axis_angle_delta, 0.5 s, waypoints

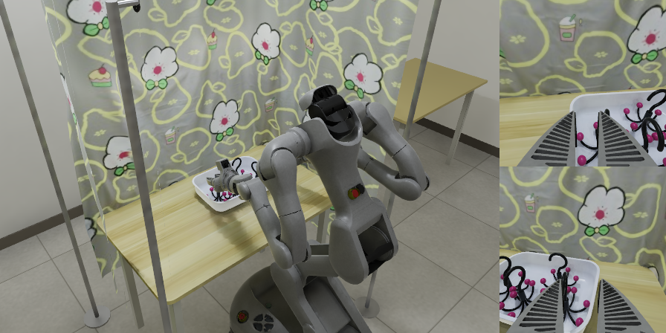R 389 -160 185, 89 20 -42, 22 -98 0, 56. L 452 148 170, 87 -17 -46, -17 -98 5, 32. Camera -831 1020 1286, 63 -53 -56, -64 -76 0

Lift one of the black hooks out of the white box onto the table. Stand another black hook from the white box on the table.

right position: 2.3 4.1 -1.2; rotation: 0.00 0.20 0.98 5.4; gripper: 3.9
left position: -1.3 -2.9 0.4; rotation: 0.18 -0.15 -0.97 11.5; gripper: 3.7
